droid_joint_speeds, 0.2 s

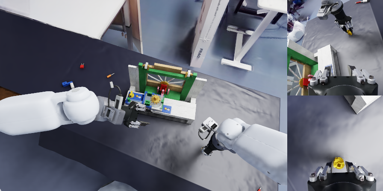R joints 62 63 -138 100 94 -27 -21, 427 -278 23, 1 0 -100, 86 -50 1, 34. L joints -14 -31 47 -124 -30 39 35, 428 4 222, 32 -61 -73, -90 5 -44, 43. Camera 198 -45 898, 42 14 -90, 31 -95 0

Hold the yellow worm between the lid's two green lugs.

[-0.01, 0.02, 0.01, 0.01, 0.03, -0.02, 0.05, 0.84, 0.00, 0.00, 0.00, 0.00, 0.00, 0.00, 0.00, 0.53]
